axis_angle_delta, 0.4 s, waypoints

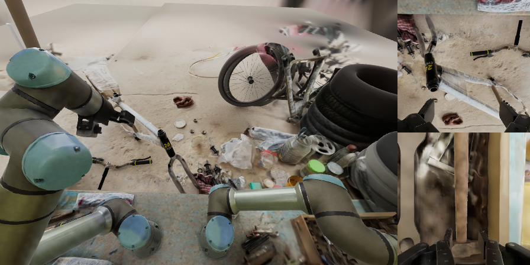R 31 -1004 291, 8 9 -99, 99 5 9, 40. L 293 222 681, 45 0 -89, 2 100 1, 87. Camera -106 -68 1088, 67 -1 -74, 1 -100 3

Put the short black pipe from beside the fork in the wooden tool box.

right position: 14.4 5.4 -0.4; rotation: -0.02 -0.10 0.99 24.1; gripper: 4.0
left position: 0.0 0.0 0.0; rotation: 0.78 0.25 -0.57 0.1; gripper: 8.7
